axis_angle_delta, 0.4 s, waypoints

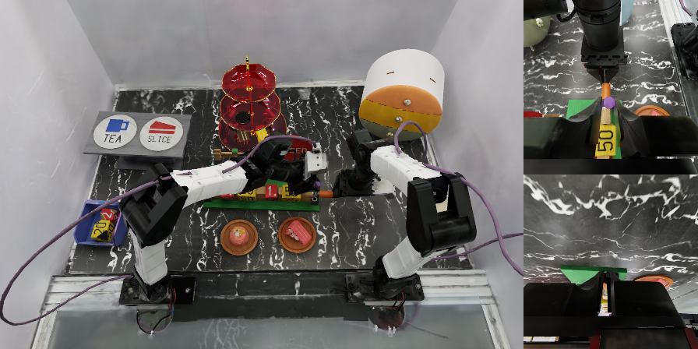R 265 -209 44, 5 7 -100, -100 6 -5, 5. L 251 -136 127, -1 -91 -42, -100 4 -5, 17. Camera -189 3 940, 51 1 -86, -1 -100 -2

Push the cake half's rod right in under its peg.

right position: -0.3 -1.0 -1.8; rotation: 0.12 0.97 0.19 4.3; gripper: 0.4
left gripper: 0.1
